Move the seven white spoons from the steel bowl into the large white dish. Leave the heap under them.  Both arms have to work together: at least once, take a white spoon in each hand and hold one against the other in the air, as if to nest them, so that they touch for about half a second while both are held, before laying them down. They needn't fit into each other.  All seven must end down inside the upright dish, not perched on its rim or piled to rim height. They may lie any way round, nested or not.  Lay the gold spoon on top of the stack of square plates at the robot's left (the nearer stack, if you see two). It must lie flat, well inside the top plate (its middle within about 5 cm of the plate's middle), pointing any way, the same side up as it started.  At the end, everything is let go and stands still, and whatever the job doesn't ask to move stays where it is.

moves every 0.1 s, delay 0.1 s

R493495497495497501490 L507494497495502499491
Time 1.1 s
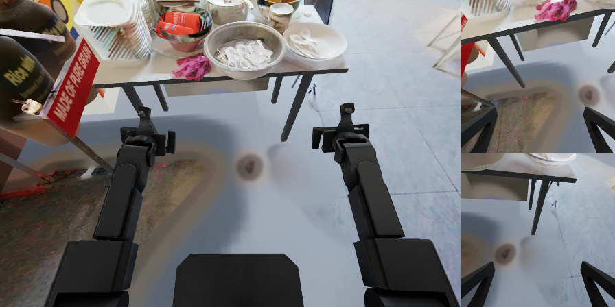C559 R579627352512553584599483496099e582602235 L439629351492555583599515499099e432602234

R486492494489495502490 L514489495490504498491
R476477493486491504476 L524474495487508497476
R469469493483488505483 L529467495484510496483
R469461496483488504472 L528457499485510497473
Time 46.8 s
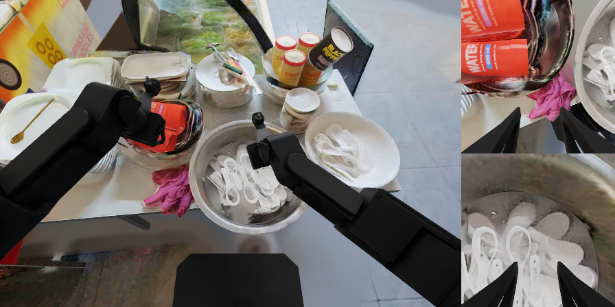C559 R518632324487591539595500533045e585591258 L449605322509597524594500466045e392570254

R497501497
R498501497
R498501497
R498501497
R498501497
R498501497
R499501498
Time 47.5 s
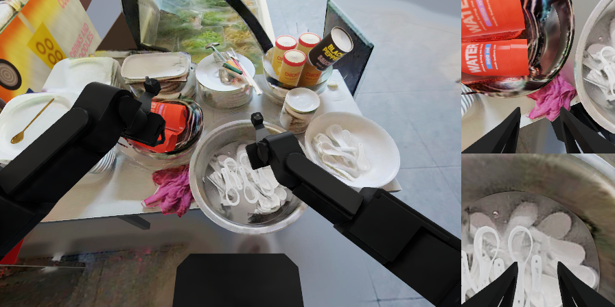C559 R518632324486591539594500533045e585591258 L449605322509597524594500466045e392570254

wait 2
R500510498
R500520497
R502524496
R501525493
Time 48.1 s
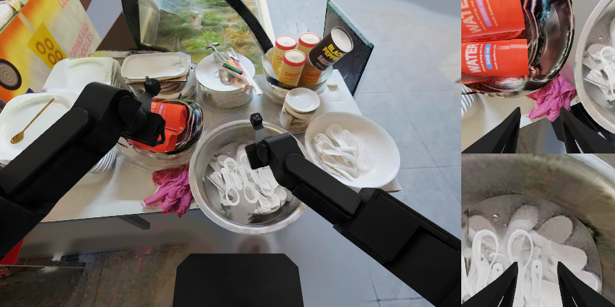C559 R518636325486590540594500534045e584592258 L449605322509597524594500466045e392570254

R500518493
R500513494
R500509494
R500507494
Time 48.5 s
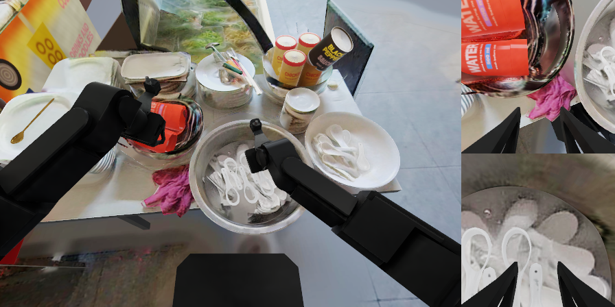C559 R518639325486591540594500533045e584592257 L449605322509597524594500466045e392570254

R499506495
R499505495
R500505495
R500505495
R500505495
R500505495
R500505495
R500504496
R500503498
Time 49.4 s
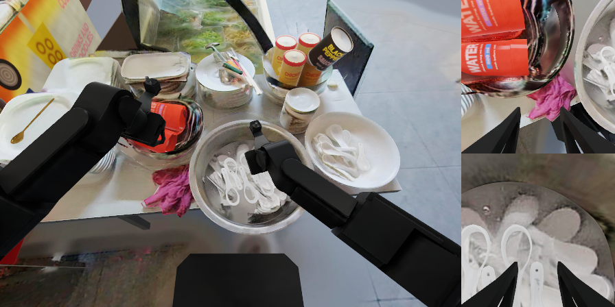C559 R518640324486591539594500534045e584593257 L449605322509597524594500466045e392570254

hold
hold
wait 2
R499500500500500500460
R499500500500500500460
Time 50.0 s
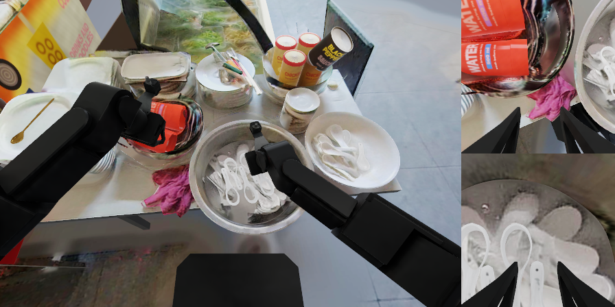C559 R518641323486591538594500533032e584593257 L449605322509597524594500466045e392570254

R500500500500500500468
R501500500500500500486
R501500500500500500486
R501500500500500500486
R507491502
R514482505
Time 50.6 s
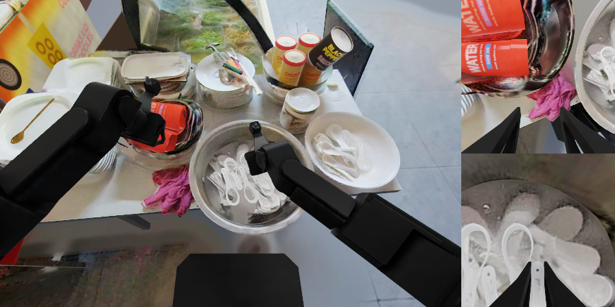C559 R518641323486592537594501534014e584592257 L449605322509597524594500466045e392570254

R513460507
R512440509503501500490
R516426517506502502490
R524425520507504502490
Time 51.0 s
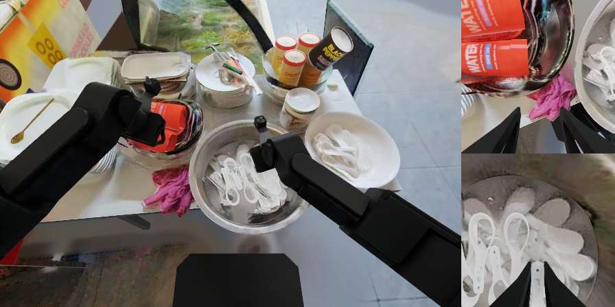C559 R521626322486593534594502534014e590589258 L449605322509597524594500466045e392570254

R549449522506510500490
R562469523505513500490
R571487521502515499490e543476493
R573493520502515499490e541475492
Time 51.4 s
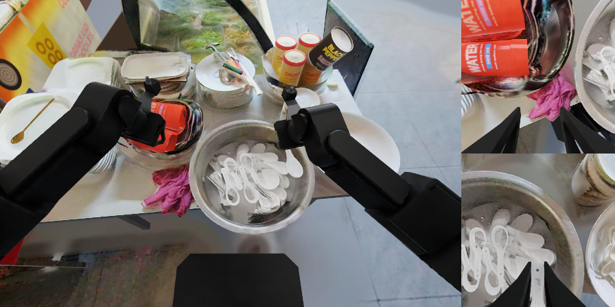C559 R540614328490592538598503519014e600583259 L449605322509597524594500466045e392570254

R574494521502514497490
R573494522502516499490
R573496521502516499490
R575498518501516498490
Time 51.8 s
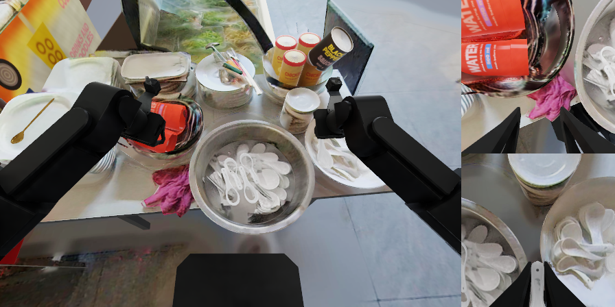C559 R562613334496591541600502504014e611577256 L449605322509597524594500466045e392570254

R576502516500516498490
R575503516500516498490e520482494
R570517514500515498490e513488495
R565529514500513498490
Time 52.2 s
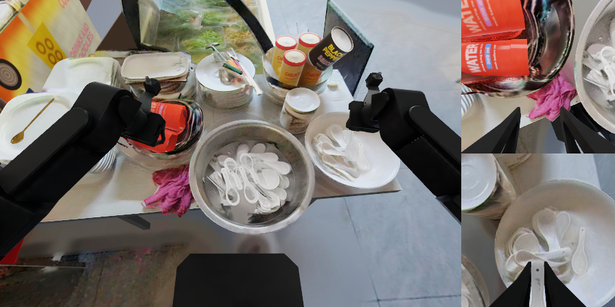C559 R590617341506591541599501484014e617572252 L449605322509597524594500466045e392570254

R544545510499510499490
R528558504498507499490
R508558499498503501490
R503551495497502501490
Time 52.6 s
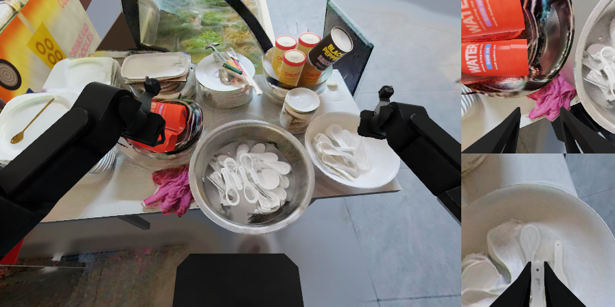C559 R601636345509591542597501477014e616574252 L449605322509597524594500466045e392570254

R506534496
R507523499
R503511501
R501503501
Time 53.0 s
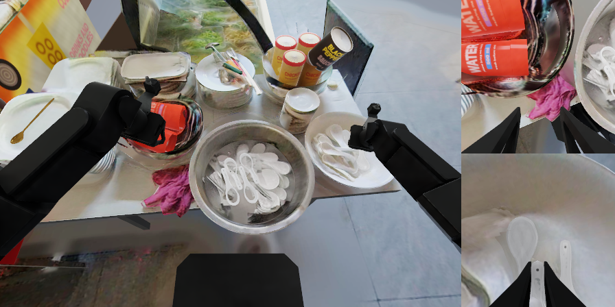C559 R603646343510591540597500475014e612577253 L449605322509597524594500466045e392570254

R500498502
R500498502
R500498503
R500498503
R500499502
R500498502
R500499502
R500498502
R500499502
R500498502
R500498502
R500499502501500500514
R500498502501500500510
R500499501500500500509
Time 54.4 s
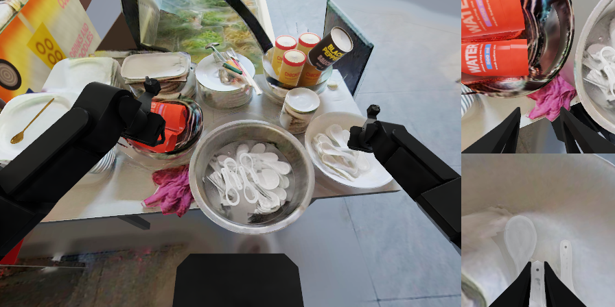C559 R603646344510591540597500475023e612578253 L449605322509597524594500466045e392570254

R500499501
R500498502
R500498502
R500485502502500499500
R500471502505500499500
R497447504510499498500
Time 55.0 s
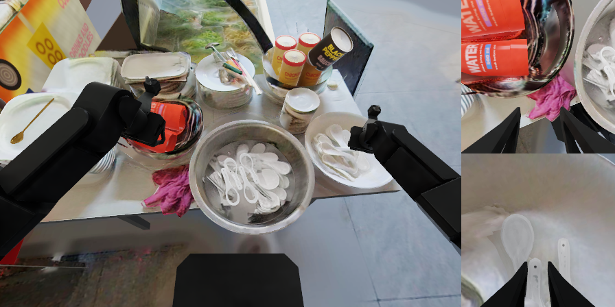C559 R601644344510591540597501474023e613577252 L449605322509597524594500466045e392570254

R500433502511499497500
R486430500512495497500
R467434497512493497500
R443459489508490499505
